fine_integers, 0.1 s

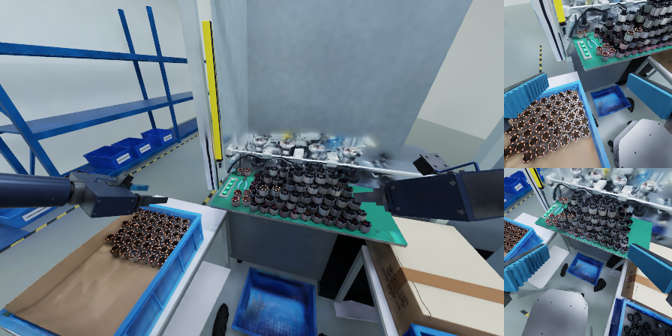R 387 -248 536, 75 11 -65, 14 -99 0, 92. L 537 282 423, 67 -47 -57, -57 -82 0, 92. Base. Camera 143 0 738, 86 -1 -51, -1 -100 0
38740,-24773,53647,-27943,-1928,-12796,9166,53734,28199,42296,24483,-7697,12729,9156,0,0,0

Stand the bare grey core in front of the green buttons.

38739,-24773,53674,-27939,-1929,-12802,9152,53737,28203,42301,24486,-7689,12741,9157,1047,-74,8
